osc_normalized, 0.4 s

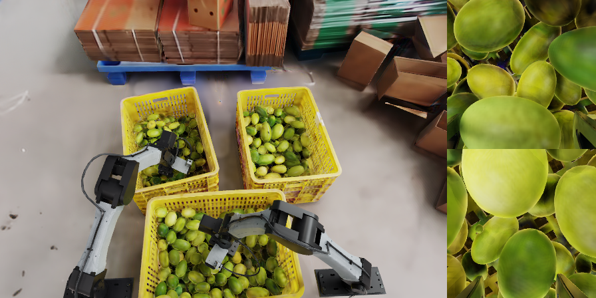R 144 7 78, -10 12 -99, 47 88 6, 52. L 525 210 93, 33 -12 -93, -87 35 -36, 82. Camera -94 27 1163, 54 -4 -84, -4 -100 2

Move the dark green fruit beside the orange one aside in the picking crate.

[-0.052, -0.210, 0.086, -0.183, 0.103, -0.279, -0.03, 0.000, 0.000, 0.000, 0.000, 0.000, 0.000, -0.68]
